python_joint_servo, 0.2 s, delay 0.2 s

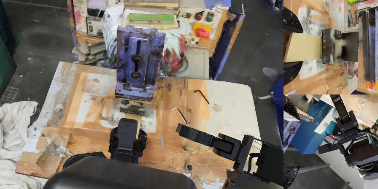R joints -84 -73 115 -110 64 -5 -52, 385 -95 207, 17 98 9, -57 2 82, 88. L joints -2 13 -37 -123 40 43 61, 450 39 29, 84 2 -54, 3 -100 0, 60. Camera -6 -10 841, 60 3 -80, 15 -99 7
right.servo_j([-1.463, -1.267, 2.007, -1.919, 1.110, -0.095, -0.899])
right.gripper.move(0.088)
left.servo_j([-0.035, 0.234, -0.649, -2.150, 0.696, 0.758, 1.061])
left.gripper.move(0.060)

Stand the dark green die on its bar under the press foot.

right.gripper.move(0.089)
left.servo_j([-0.183, 0.230, -0.646, -2.010, 0.777, 0.735, 1.051])
left.gripper.move(0.045)
